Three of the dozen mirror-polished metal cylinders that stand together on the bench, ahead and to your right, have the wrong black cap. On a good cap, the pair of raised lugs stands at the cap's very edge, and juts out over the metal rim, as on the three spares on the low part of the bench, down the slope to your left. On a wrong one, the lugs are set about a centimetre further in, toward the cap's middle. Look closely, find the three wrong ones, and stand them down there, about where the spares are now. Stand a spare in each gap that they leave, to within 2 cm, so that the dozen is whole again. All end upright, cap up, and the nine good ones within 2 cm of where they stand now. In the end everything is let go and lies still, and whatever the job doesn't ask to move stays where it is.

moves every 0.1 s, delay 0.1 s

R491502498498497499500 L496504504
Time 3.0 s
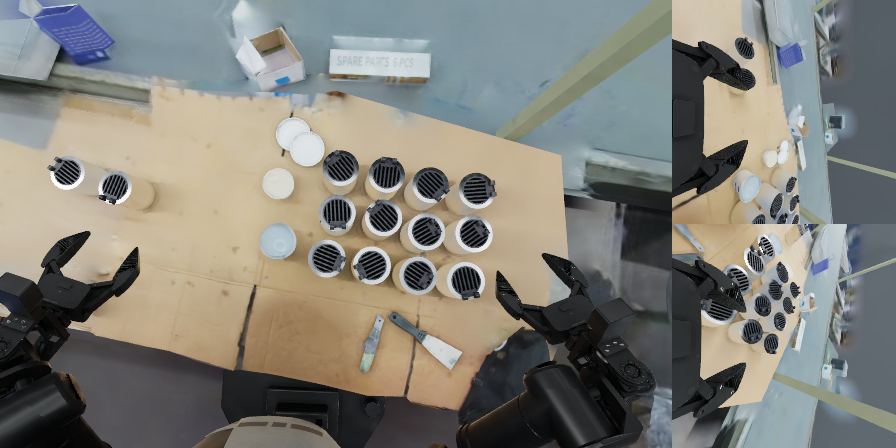C584 R586694255472560575594501534092e545686157 L393690267525556579595502469092e396684148

R482505496497493499500 L492508508
R475507495493484496500 L484516515497497501500
R474508494490476494500e550481482 L479521521495495501500
R477508495488473492500e561473485 L474526528492493502500
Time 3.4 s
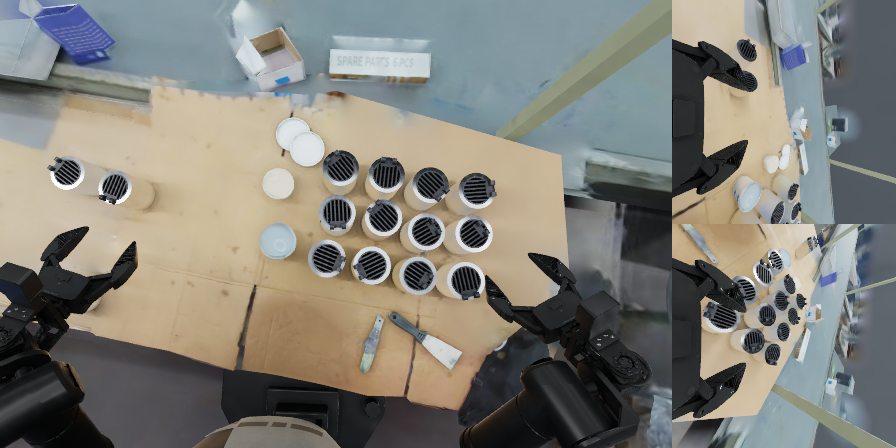C584 R578695254463565567588501548092e550684155 L389695271523558578596502471092e395684152

R481511491487473490500 L471530532489491502500e477499544
R480509493489473490500 L471531534489490502500
R481508494491473490500e545470506 L471531534489490502500
R481507496492473489500e545466508 L472533532488490501500
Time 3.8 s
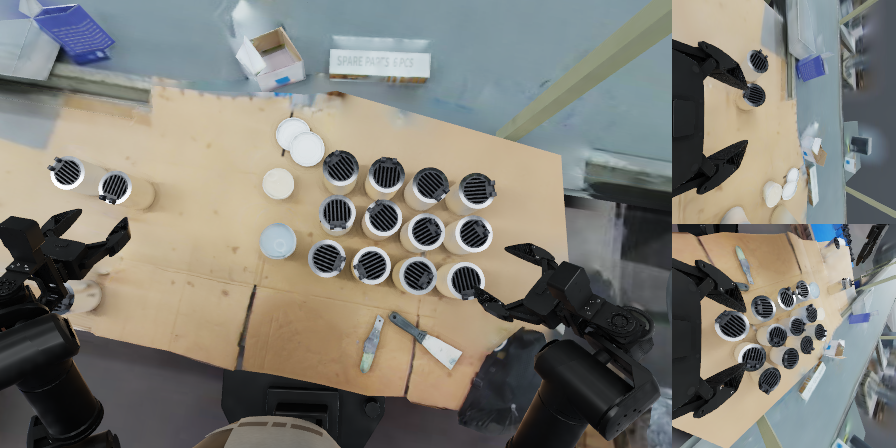C584 R570698252452579539564500577092e571674154 L377708283511570571599501484092e388684168

R483509493492473487500 L472532533488490500500
R481509494494473487500 L475531528491492500500
R481507495495473487500e530466518 L479528524493494500500
R482507495496473487500e531462518 L486523515496497500500
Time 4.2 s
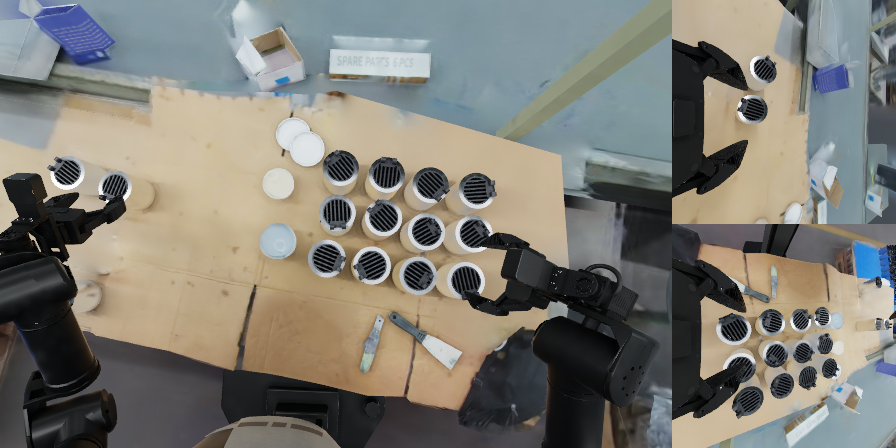C584 R564701250456588517534499594092e583663158 L368719294503579562600500496092e386681185

R484508494497473486500 L492516510
R483509494499473486500 L496509503
R482507495501472486500e515472522 L499504501
R482507496502472487500e513472521
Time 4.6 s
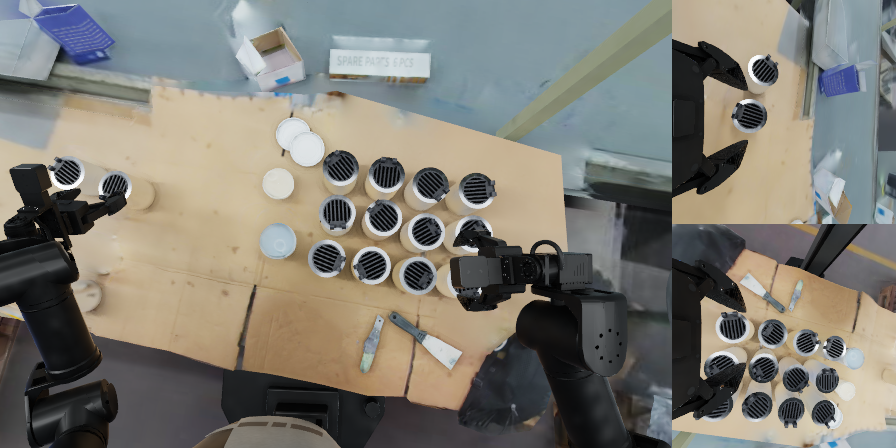C584 R556704248473596499492499600092e593651167 L363727298501581559600500498092e387680189

R483507495503473487500
R480509495504473487500
R477510495505473488500e499496516
R477514496504480492500e500496512
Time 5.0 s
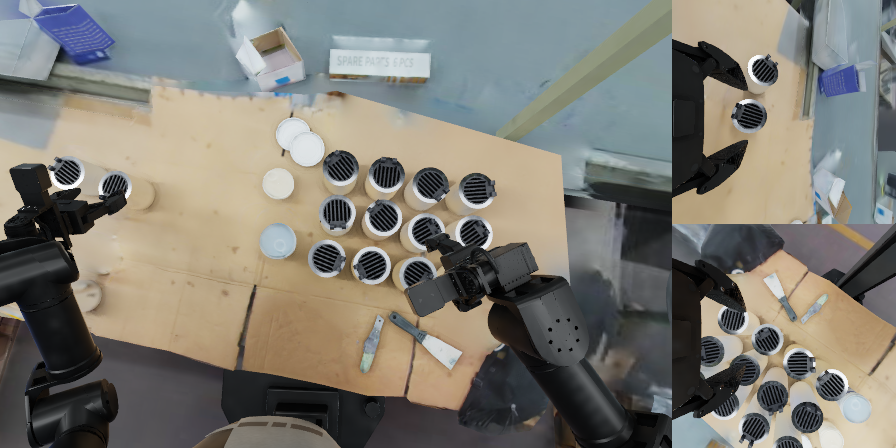C584 R549707247493600497455500589092e595645173 L363727298501581559600500498092e387681190

R483515496503488495500
R490510497501495498500 Le505501502
R494504498 Le505501502
hold
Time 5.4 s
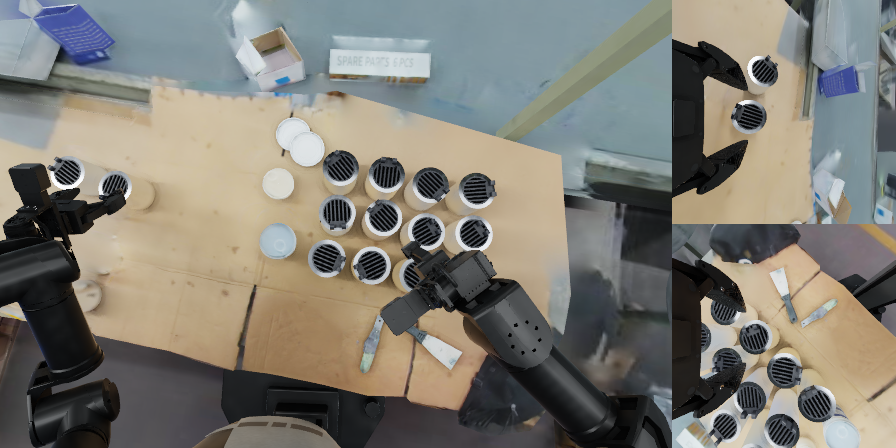C584 R544712246500600500442500582092e595645177 L363727298501581559600500498092e388681190

hold
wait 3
R500509499
R500519498
R500530496
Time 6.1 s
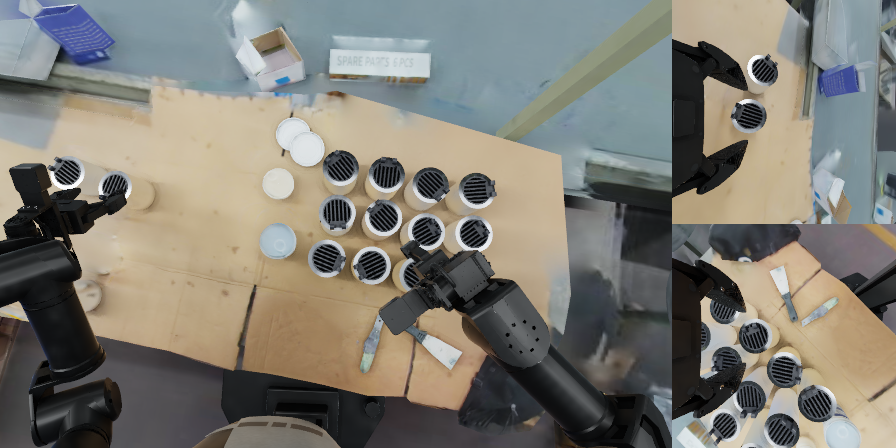C584 R543713246500600501442499582092e594646177 L363727298501581559600500498092e388681190

R500534496e498503499
R500533497e498504500
R502530498
R501521499
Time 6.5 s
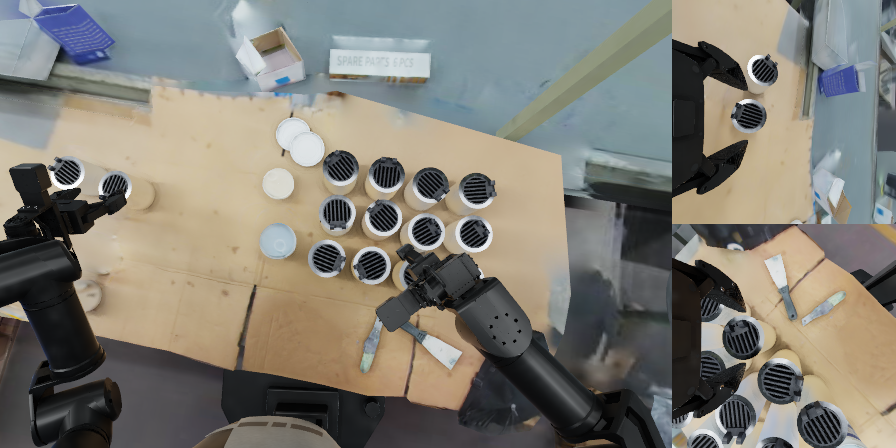C584 R543726245500600500442499581092e593648176 L363727298501581559600500498092e388681190

R500514498
R500506499500500500470
R500502499500500500470
R500500499500500500474
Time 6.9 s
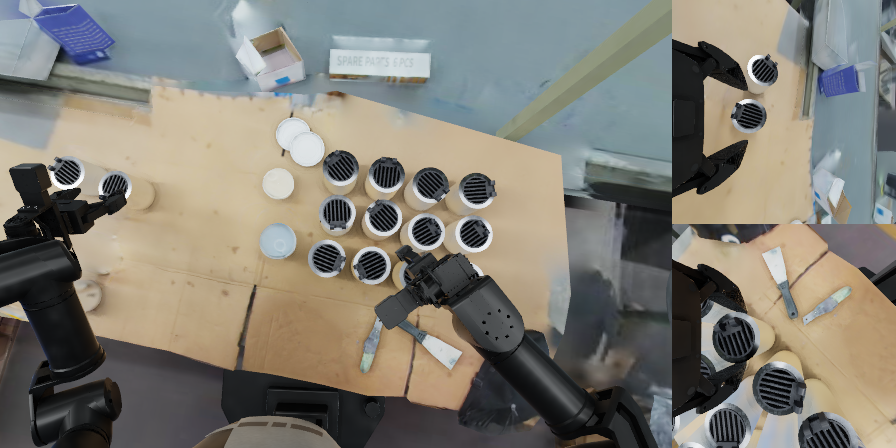C584 R543730245500600500442500582086e592650176 L363727298501581559600500498092e388681190

R500500499500500500481
R500500500500500500480
R500500500500500500480
R500490499
R500481499
R501460502
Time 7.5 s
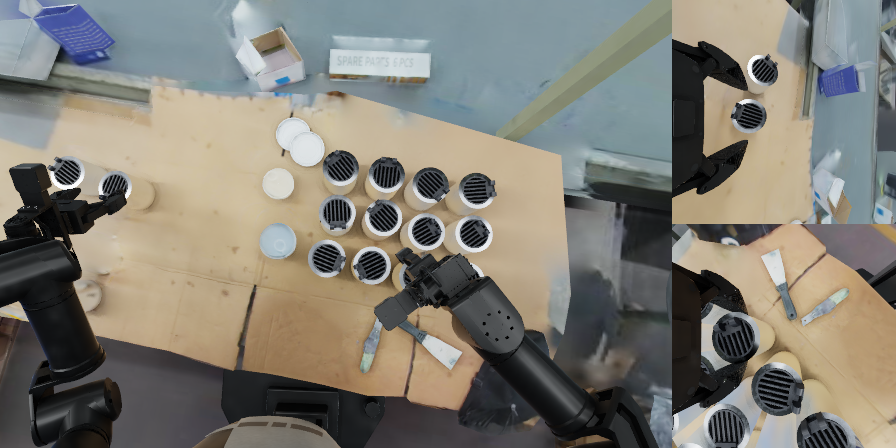C584 R543729244500600499442501582083e593649176 L363727298501581559600500498092e388681190

R502445504
R501434507
R501431506
R495434505e508474511
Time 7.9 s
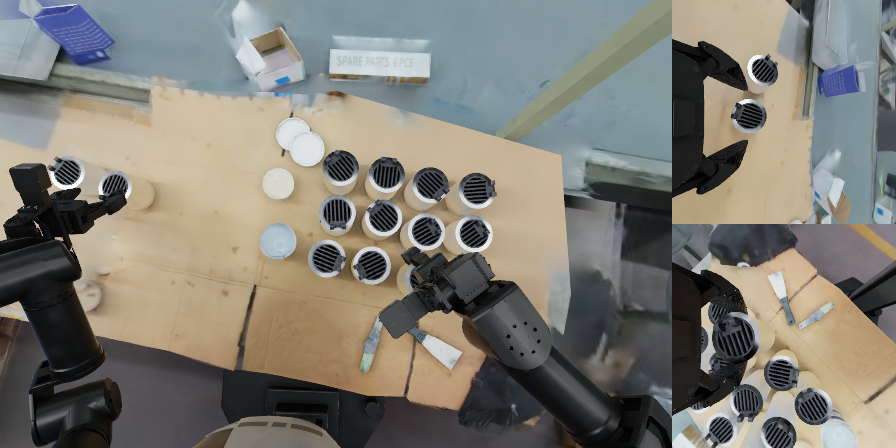C584 R543708244500600498442502582083e596642178 L363727298501581559600500498092e388681190

R490440503e505478514
R473459497
R458475494
R441493488
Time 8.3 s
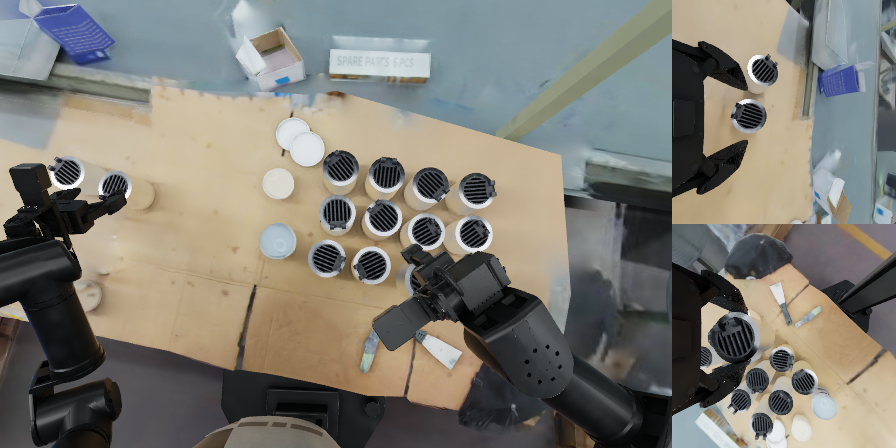C584 R539689244501600500444501583083e597636183 L363727298501581559600500498092e388681190

R438501487
R434507485500497500490
R435508485501497500490
R435509486501497499490
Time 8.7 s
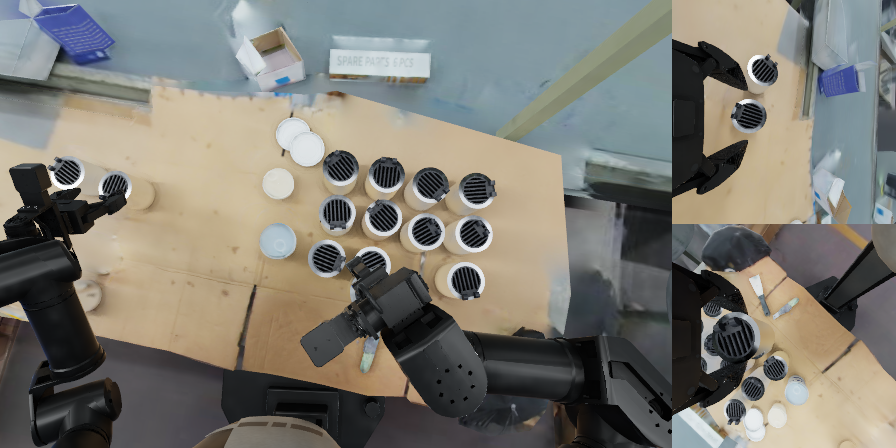C584 R511690238499600499444500583083e585635206 L363727298501581559600500498092e389681190

R435509484500497499490e438490558
R436509486 L501505501e507502503
R437510487 L501510502e510502503
R439517487 L504517504
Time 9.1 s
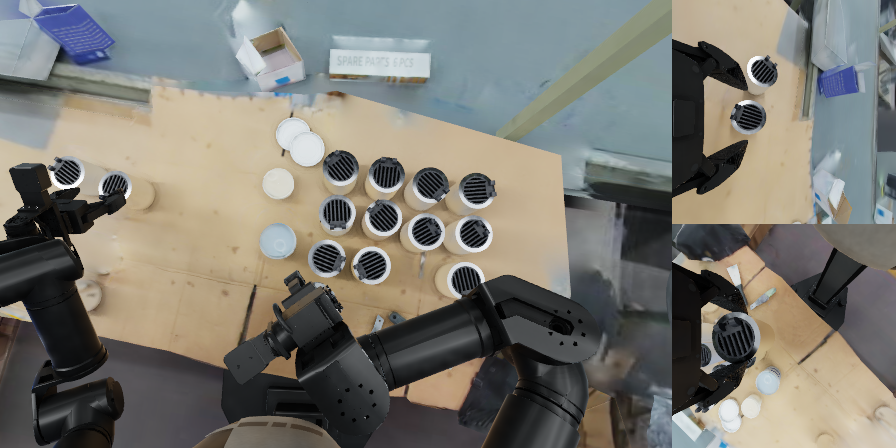C584 R484693232499600499443500582083e560633227 L363728298501581559600500498092e390681190

R442523487e432503518 L502520505
R458538491e453513505 L501522505
R473548494 L501523505
R489558496 L501523505
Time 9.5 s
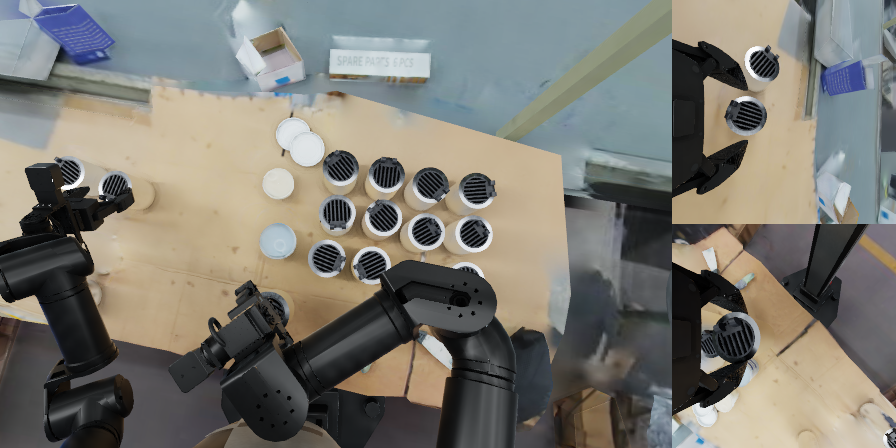C584 R464705228499600501442499581083e538637233 L364735301501581559600500498092e393682191

R497560496 L501523505
R502547498 L501521505
R503534498 L501519504e495498502
R500518500 L501514503e493498501
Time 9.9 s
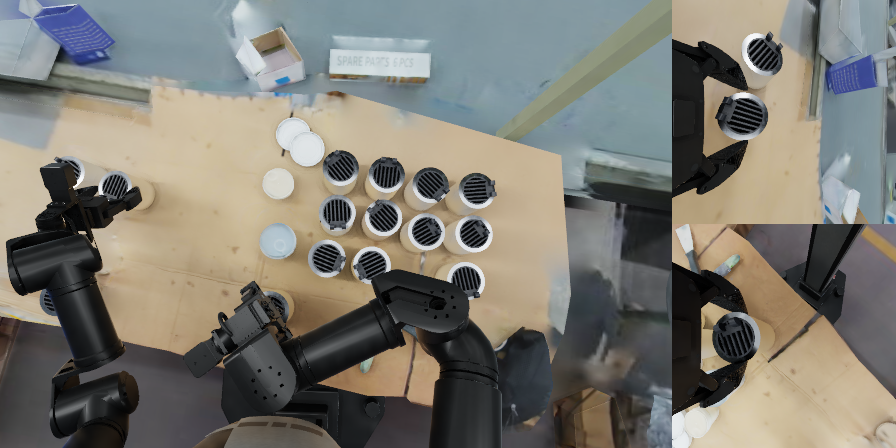C584 R462725227500600500441500581083e536649228 L364744303501581559600500498092e395682193

R501510500 L498510501
R500505501501500500514 L499505500499500500470
R500503501501500500510 L500501500499500500470
R500501500500500500508 L500499500500500500475
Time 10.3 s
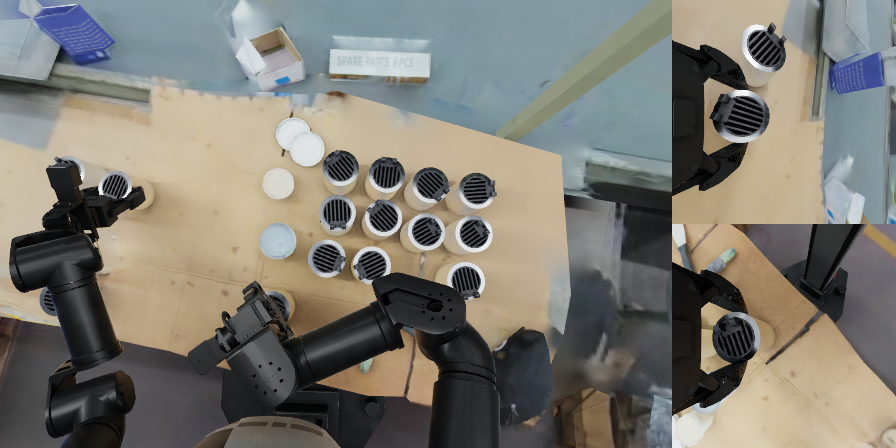C584 R462729227500600500442500581085e536652227 L364747304501581559600499499086e394682193

R500501500500500500505 L500500500500500501480
L500499500500500501480
L500499500500500500480e495499498
Le495499498
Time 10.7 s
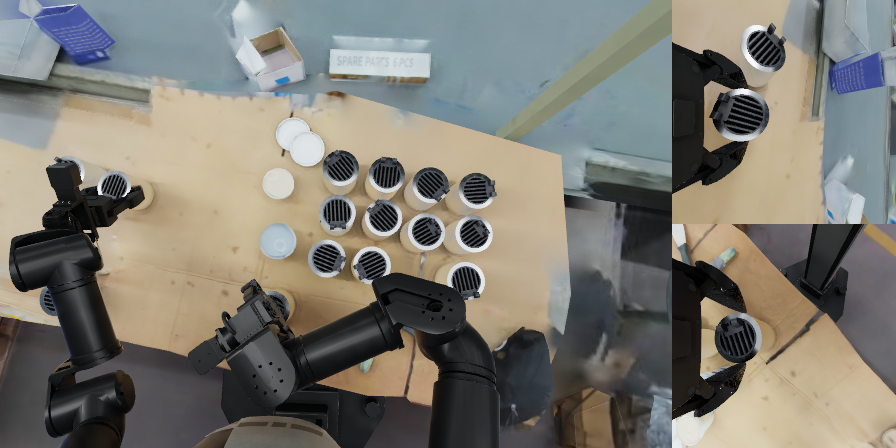C584 R462729227500600500442500581092e536652227 L364747304501581559600499499084e394682193

hold
hold
hold
R500493500 L499489500
R500486500 L500479500
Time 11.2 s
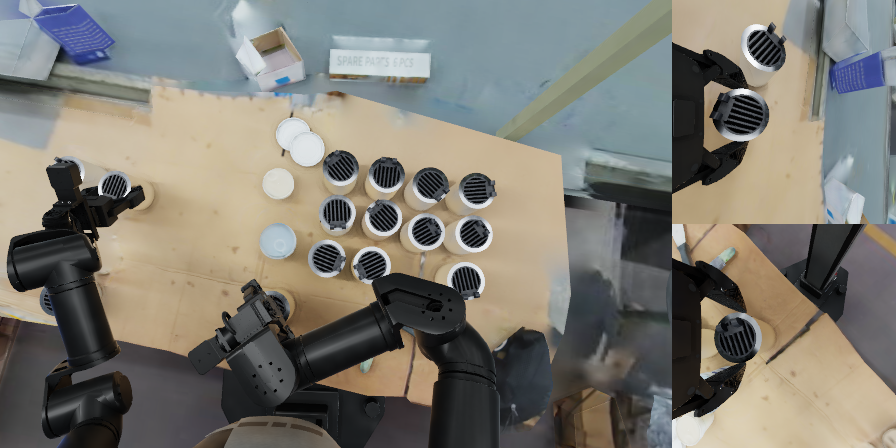C584 R463729227500600500442500581092e536652227 L364747303501581558600499499084e392681192

R499473500 L507460499501503501490
R498464501 L515448494501506501490
R500464503 L530448486502517501490
R503469504 L540455478502525501490
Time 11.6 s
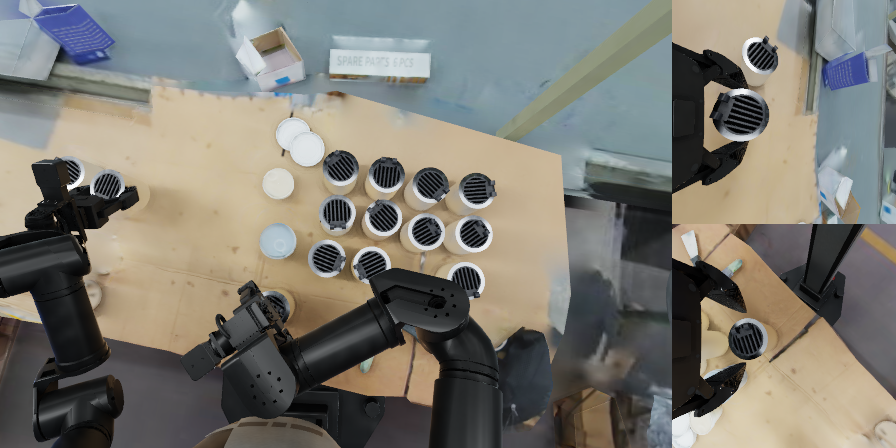C584 R463719227501600500442500581092e537646230 L369732300506581558600499492084e388680190

R517477508 L544469472500530501490
R529482513 L543476472500531502490
R542490517 L542480472500532502490
R548494519500500501500 L543482472500532501490
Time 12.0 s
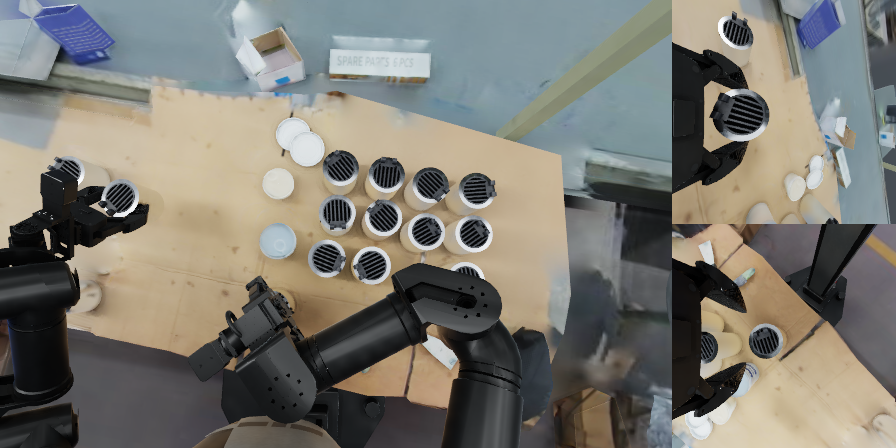C584 R471711230500600500441500581092e545640230 L387719290529581551588499452084e373675181

R552498520500500501500e561484481 L542482472500531501490
R552499519500499500500e558482477 L542481472500531501490
R552498522 L544481472501532501490
R553499522500500500500 L543482472501532501490
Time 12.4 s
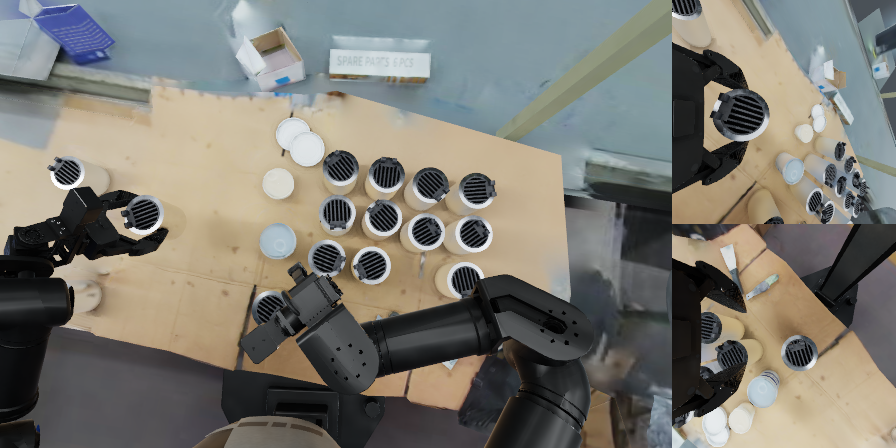C584 R491711237500600500439500579092e568635222 L405711278548581534558499419084e362667179

R553500521 L543482471500532500490
R554500522501501500500 L543480473500531500490
R554500522501500500500 L543480474501531501490
R554500523 L544480473501532501490
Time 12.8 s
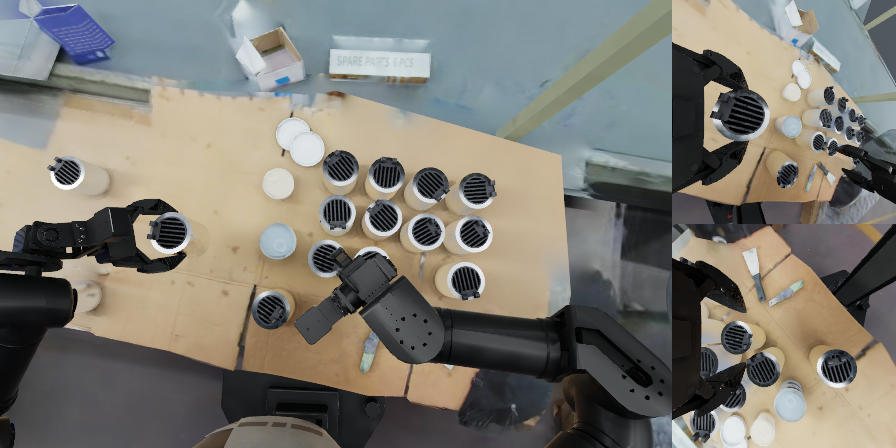C584 R511712244499600499437500577092e585630209 L423704266558581509517499401084e357661183

R554499523501501500500 L547480471500531500490
R554499523501500500500 L549480471500531500490
R555500523e515495473 L555482469501523500490
R555500523501500500500e512497477 L559484467501516499490e516501529
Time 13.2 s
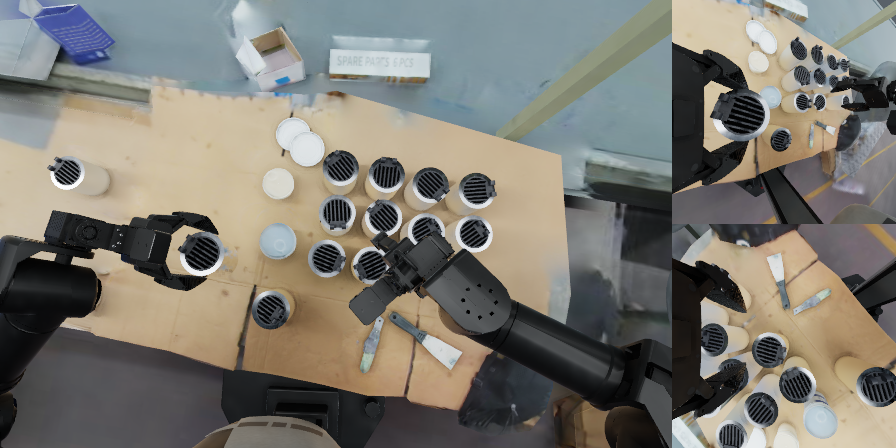C584 R532712252499600500435500576092e594625198 L441697254556581485475499403084e360659195

R555501520 L563488462500509499490e518503526
R555500521500501499500 L561491463501504500490
R555500521 L563494461
R554499523501500500500 L564496460
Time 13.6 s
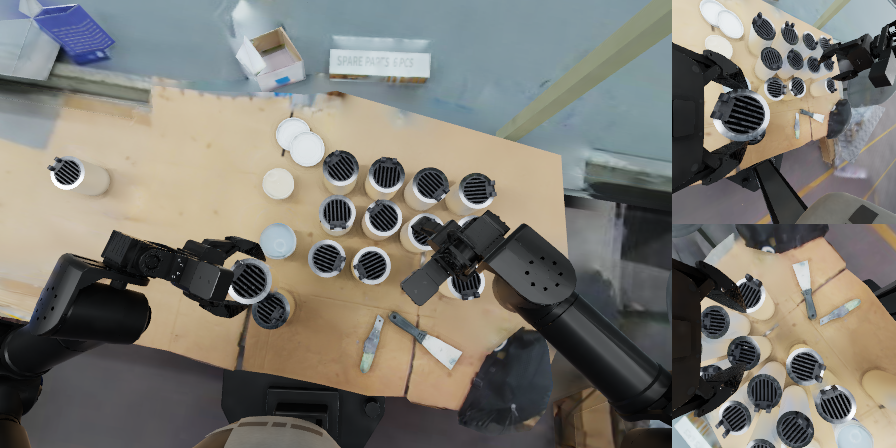C584 R553714260499600499433500575092e597623191 L465693240554582480467499406084e369661205

R550499520 L564498460
R545499518 L564498459
R531499513 L557509463
R521498511e498505502 L550520466
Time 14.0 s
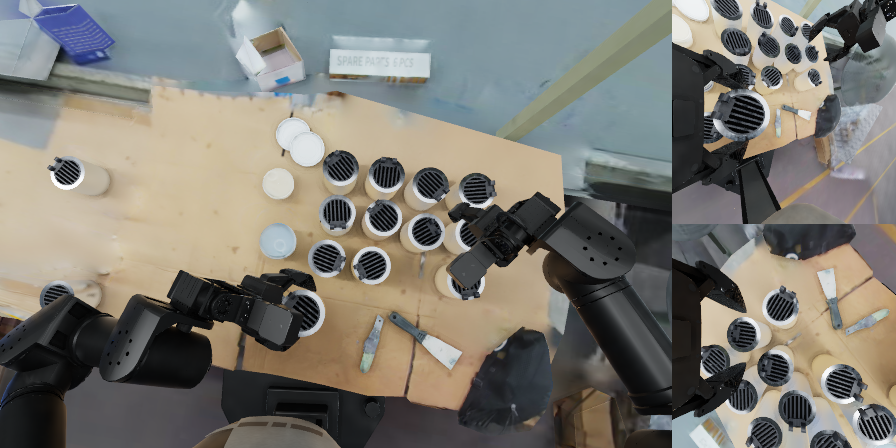C584 R571714266499600499433500574092e597622191 L489694226555581480466500406084e386667213

R509498507e499505501 L532540477
R503499503 L518554485
L505564493
R499498501 L500565496
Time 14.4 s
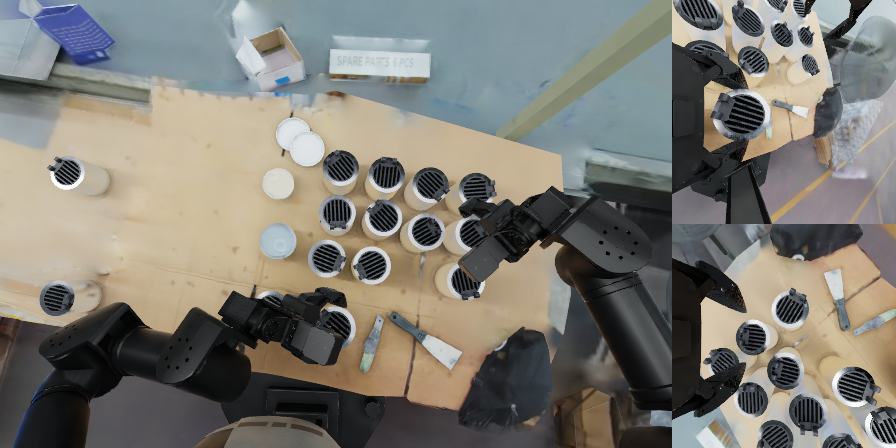C584 R575714268499600500434500575092e597623192 L501710219555581480464501407084e394674209

L498551498
L498536499
L500518501
L500509501
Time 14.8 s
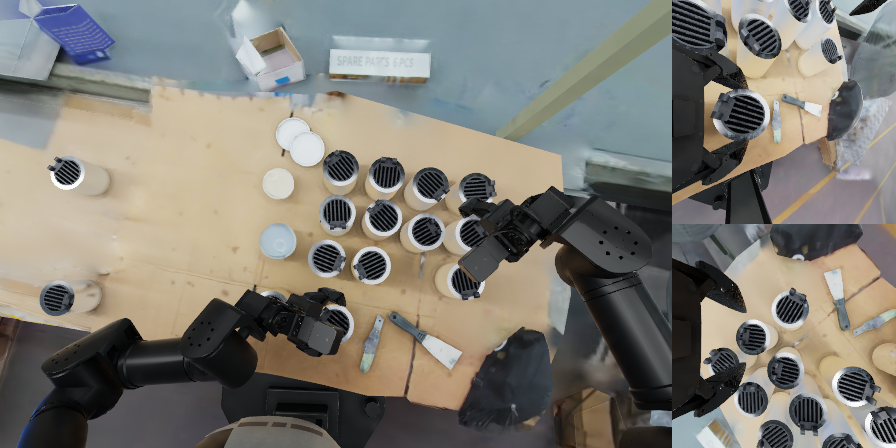C584 R575714268499600500434500575092e597623192 L501728218554581479464500407084e391678200

L501503501500499499514
L501501502500499499509
L500501501499500500508
L499501502500500500505
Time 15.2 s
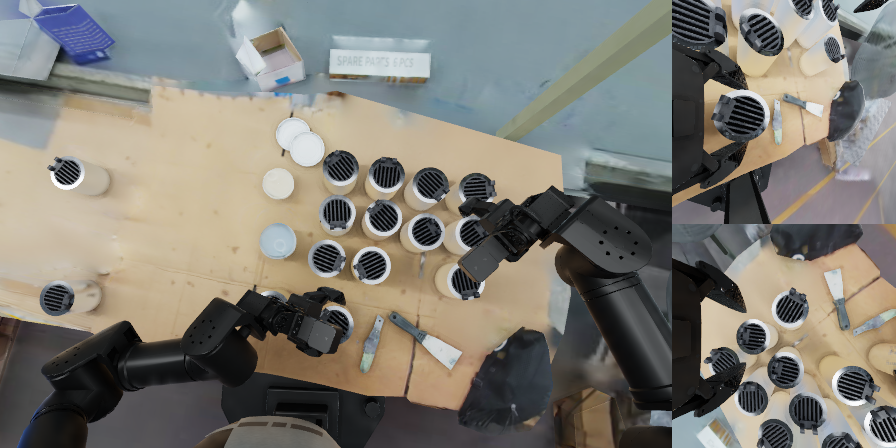C584 R575714268499600500434499575092e597623192 L501730218555581479465500406089e391678199

hold
hold
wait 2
L498490501
L495480502
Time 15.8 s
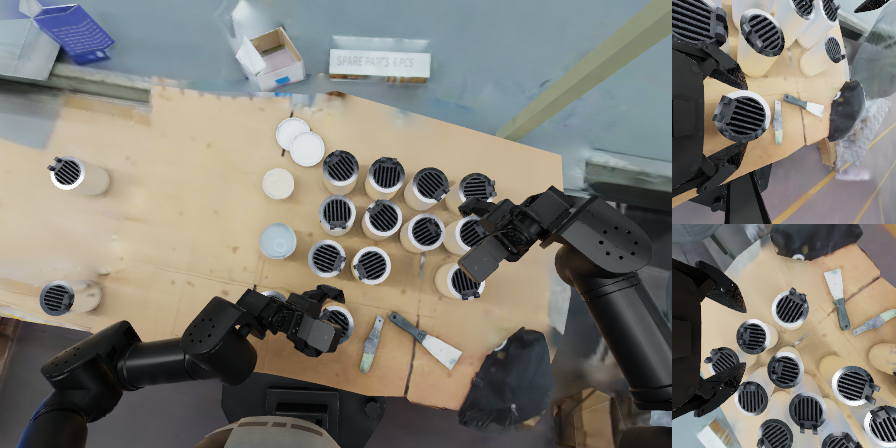C584 R575714268499600500434499575092e597623192 L500730218555581479465500406092e391678199

L492464505
L488454507
L482459510501496500500
L476469510501493500500
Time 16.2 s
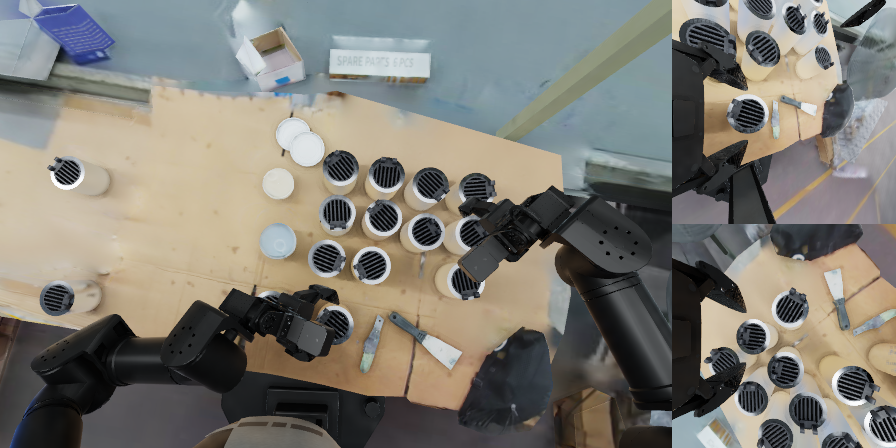C584 R575714268499600500434499575092e597623192 L496716219555581479466499406092e388675202

L457483511500489500500
L442492513501486500500
L434503513500485501500
L437505511500486500500
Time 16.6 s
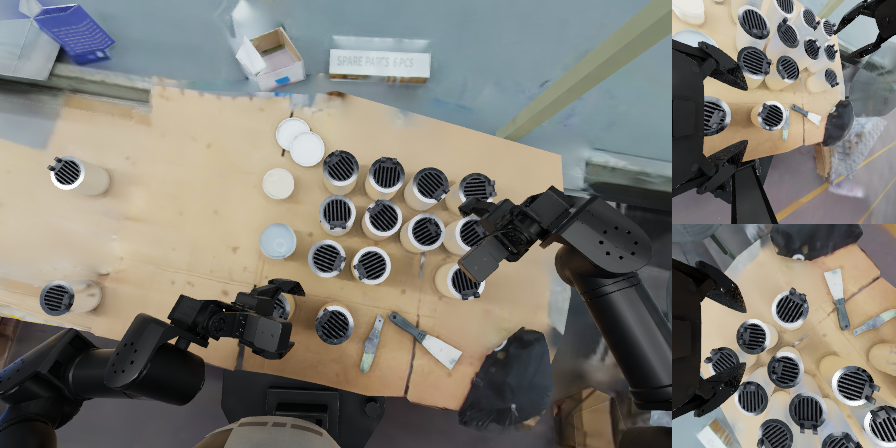C584 R575714268499600500434499575092e597623192 L482710223557581487478500402092e377672197

L452506509499490500500
L465504506499495501500
L483502504
L493501502e499500492
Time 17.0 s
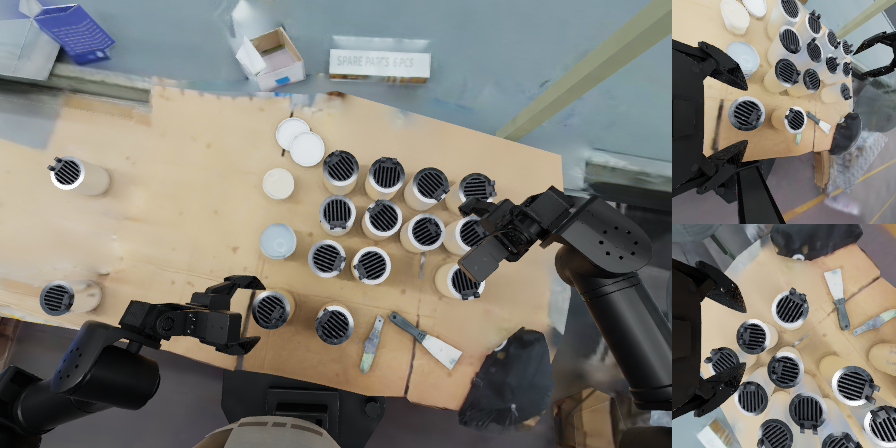C584 R575714268499600500434499575092e597623192 L462711227558581495491500400092e363668181

Le502503495
hold
hold
hold
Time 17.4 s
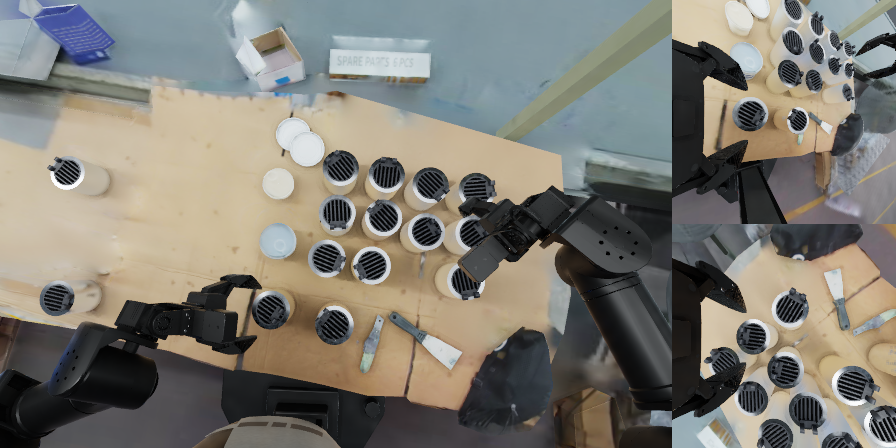C584 R575714268499600500434499575092e597624192 L461711227558581495492500400092e363668179

R501509500 L504510501
R502518499 L508519502
R501528498 L511529499
R500532497 L511533497
R500532497 L510534495
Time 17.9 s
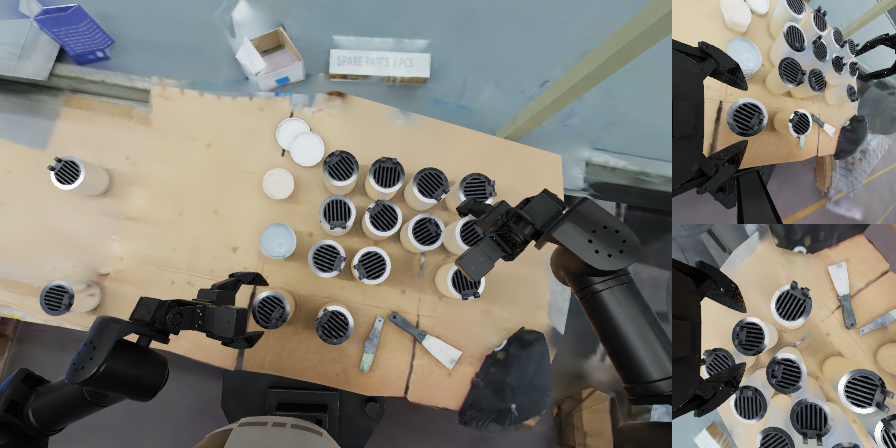C584 R575720269499600501434499575092e596625193 L464719228558581496492500400092e365670179

R501530497 L509532496
R501522497 L506523497
R500514497 L503514497
R500506499500500500470 L501505499500500500470
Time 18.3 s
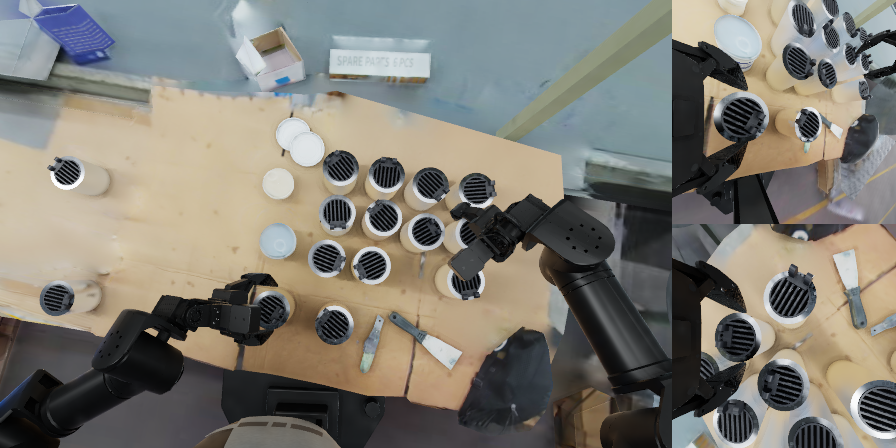C584 R575730268499600500434499575092e594629195 L466730227558581495492500400092e368672177

R500502499500500500470 L501501499500500500470
R500501499499500500475 L501500499500500500475
R500501499499500500481 L500500499500500500482
R500501499500500500481 L500500499500500500482
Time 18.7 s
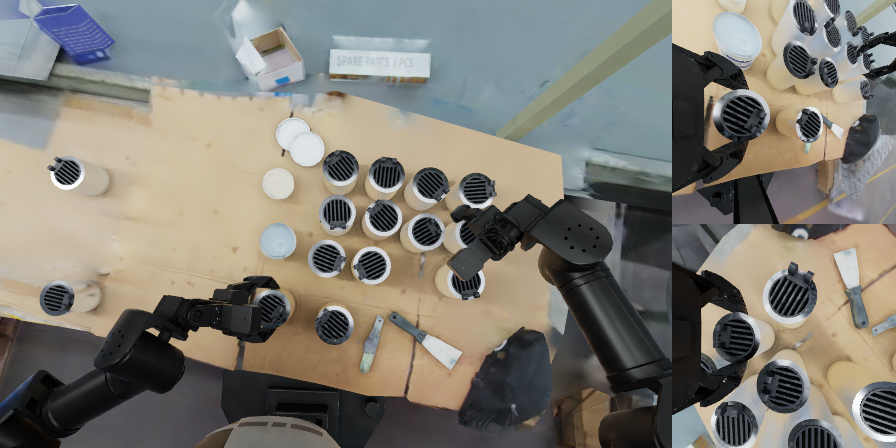C584 R575730268499600500434499575082e594629195 L467730227558581495492500400082e368672176

R500501499500500500481 L501500499500500500482
hold
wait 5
R500491499 L500493500
R500480499 L500486500
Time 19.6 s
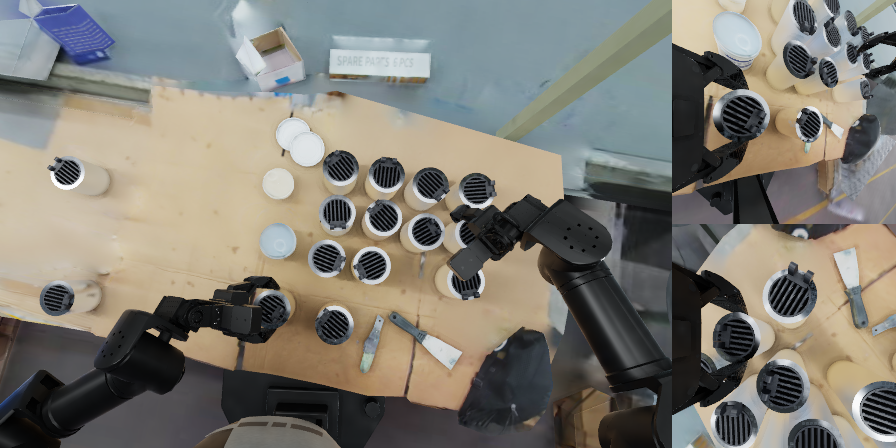C584 R575730268499600500434500575082e594628195 L467730227558581495492499400082e368672176

R500457502 L498478503
R500440506 L495474506
R500428508 L483478516
R499426507 L473483523
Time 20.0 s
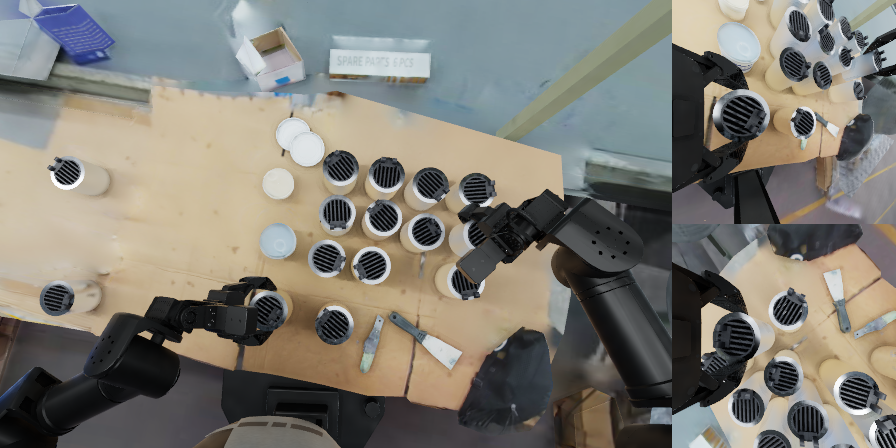C584 R576714266500600498434501575082e597624191 L465723227558581494491498400082e366671178

R491432503 L459492533
R482438500 L453497536
R463457491502501500490 L449502539
R448471486e501500496 L449503538
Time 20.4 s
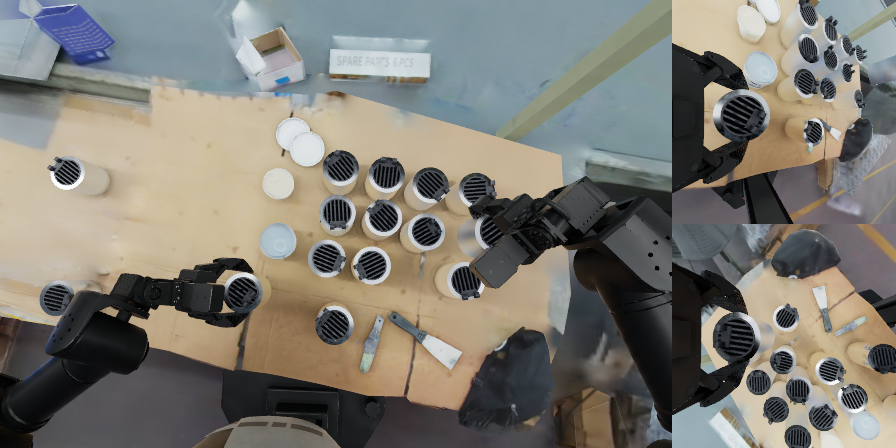C584 R571690265500600499435501576082e599618188 L451720238559581494491499400082e360665178

R436486478e499506502 L450504537501497500490
R432494477501500501490 L450504537501497500490
R430498476 L450504537500494501490
R431498476500499500490 L450503538500490501490
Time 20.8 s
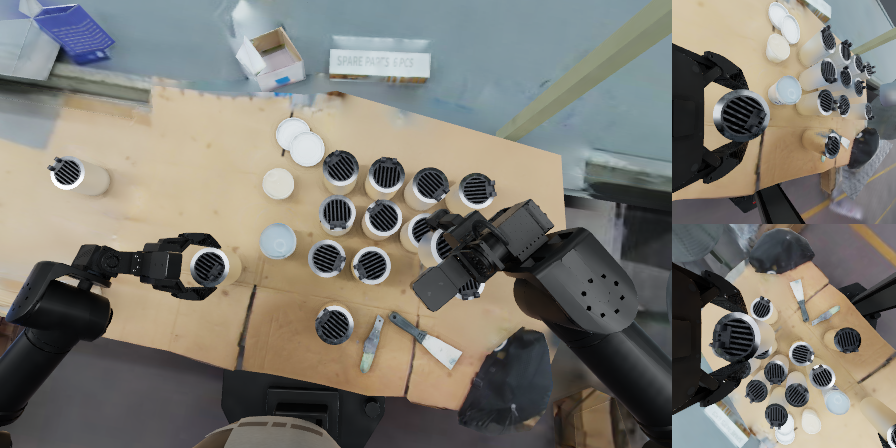C584 R547685258499600500438500578082e598619190 L433723252559581496494499400082e356660179

R431501475500499500490 L451502538501488500490
R431503475501499500490 L451502537501487500490
R431505474 L451502538501486500490
R431507474500499500490 L452501538501486500490e504503506
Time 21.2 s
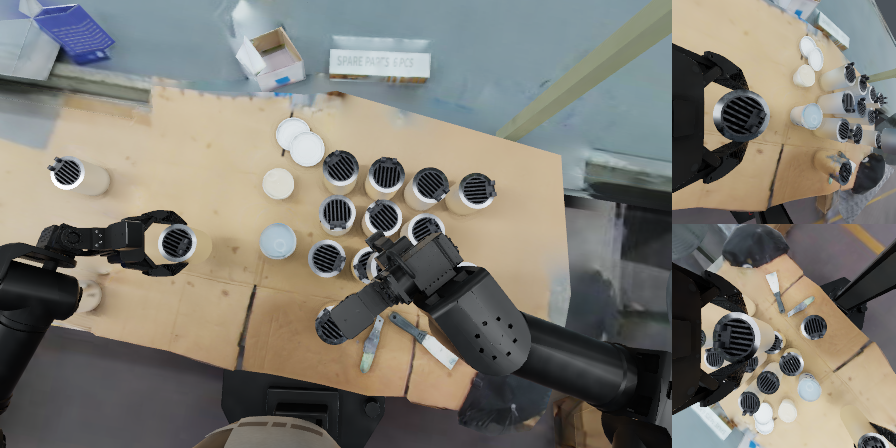C584 R520686248500600500440500580082e590624203 L414725265558581505510499400082e355659181

R432510474500500500490 L452501538501486500490e505504509
R432512475e443503551 L454501537501486500490
R433513474500499500490e435498548 L453500538501486500490
R435512476 L453500538502486500490
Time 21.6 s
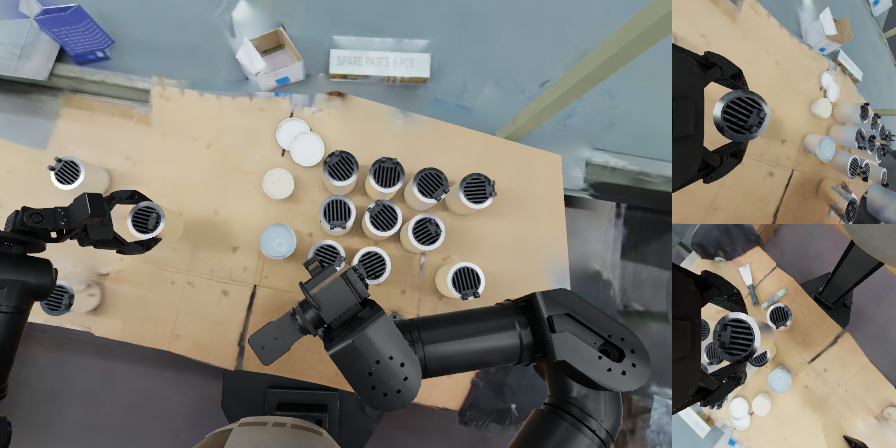C584 R493691238500600499442500581082e570629223 L395727279556581515529498404082e357660185

R436517477501499500490 L453503538502486500490
R438523477500500500490 L453505537501487500490
R453538483 L457513534501490500490
R466550487e463526498 L462519531501493499490
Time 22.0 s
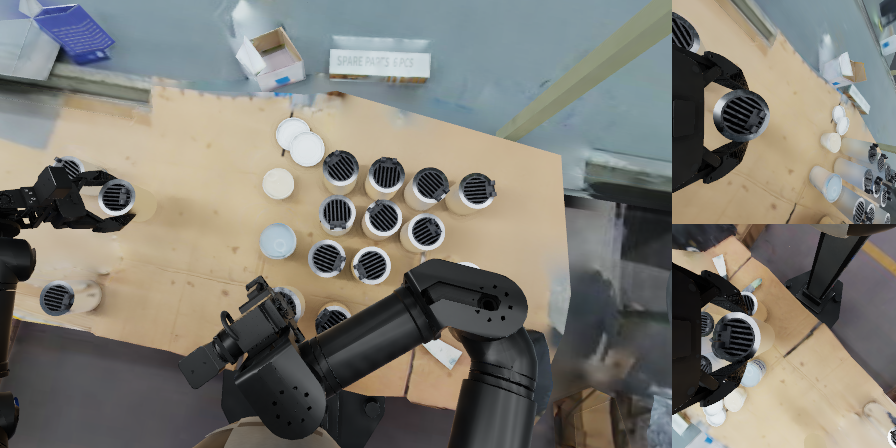C584 R468699230499600500442499581082e543633234 L377731293552582526545500411082e360659194

R485560492e485532490 L475527521500496499490
R495560496 L484530514
R501550498 L494527508
R502536497 L498520504
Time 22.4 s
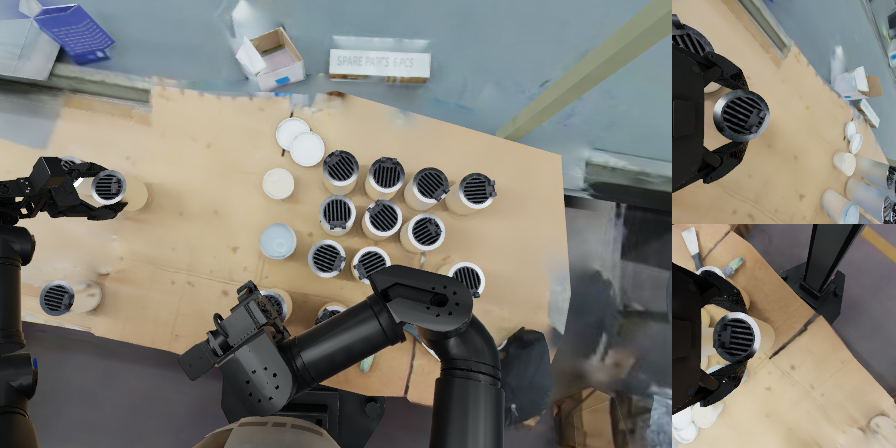C584 R462719228499600501441499581082e535644231 L368741300551581528549500413082e367658207

R499518500 L500510503
R500509501 L500504503
R499503502501501501514e503509494 L500501503500500500514
R500502501501501501511e503509494 L500502501500500500511
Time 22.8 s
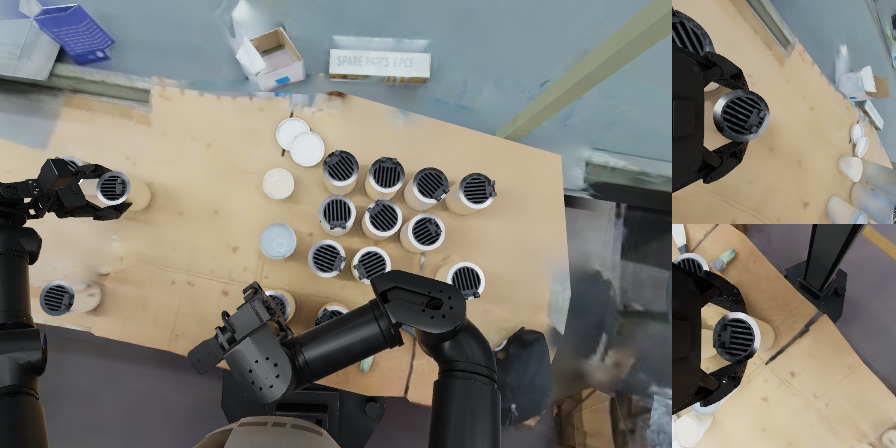C584 R462729227500600500442500581082e536650228 L367747301551581529550500413082e373654217

R500501499499500500509 L501501501500500499509
R499500500499500500505 L500500500500500499505
R499499502
R499499501
